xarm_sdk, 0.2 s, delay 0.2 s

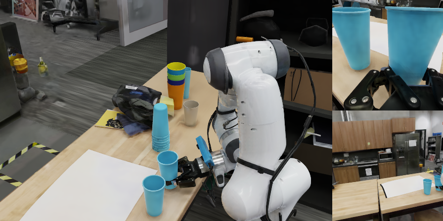R 348 -176 51, 84 49 -24, 51 -86 1, 52. Camera 5 686 923, 32 -79 -53, -93 -37 0
arm.set_servo_cartesian([347.9, -175.9, 50.9, 176.8, -76.1, 33.9])
arm.set_gripper_position(499)

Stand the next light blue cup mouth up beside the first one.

arm.set_servo_cartesian([352.8, -172.0, 35.6, 178.2, -78.3, 32.0])
arm.set_gripper_position(380)
